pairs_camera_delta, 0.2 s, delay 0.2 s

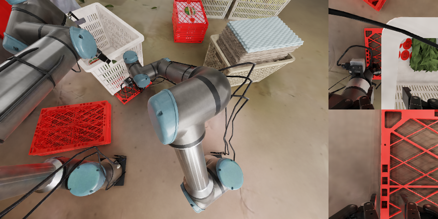R -191 -156 864, -5 37 93, -71 -66 23, 43. L -309 -268 585, 24 13 96, -71 -65 26, 52. Camera 756, 3 -40 -91

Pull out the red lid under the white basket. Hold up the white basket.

R: position x=-1 y=+4 z=+5 rotation rx=-0.4 ry=+0.0 rz=-0.1 grip=-41 | L: position x=+5 y=+2 z=+16 rotation rx=-0.1 ry=+0.0 rz=+0.0 grip=-40
